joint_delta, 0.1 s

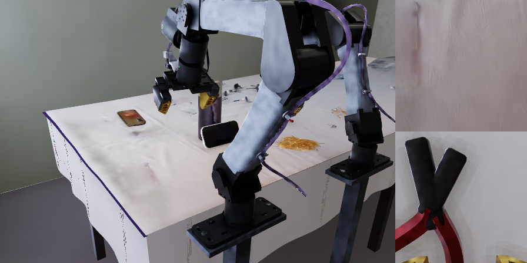R joints -21 117 79 -37 -4 -16, 403 -374 21, 25 -2 -97, -8 -100 0, 31. L joints 1 62 64 -69 5 10, 232 219 206, 39 -8 -92, -17 -98 1, 92. Camera -417 617 448, 77 -52 -38, -56 -83 0

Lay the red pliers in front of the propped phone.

R501508496503496492501 L500500500500500500501
